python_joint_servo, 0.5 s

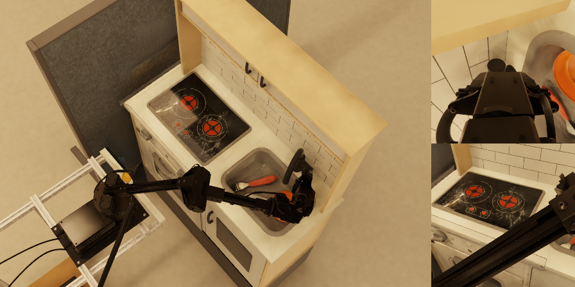R joints -47 58 -42 64 74 3, 440 -265 47, 70 49 -52, -56 -7 -83, 39. Camera -107 -574 1390, 28 36 -89, 79 -62 0
arm.servo_j([-0.812, 1.021, -0.740, 1.109, 1.295, 0.055])
arm.gripper.move(0.039)

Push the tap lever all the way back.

arm.servo_j([-0.800, 1.018, -0.753, 1.116, 1.299, 0.059])
arm.gripper.move(0.040)
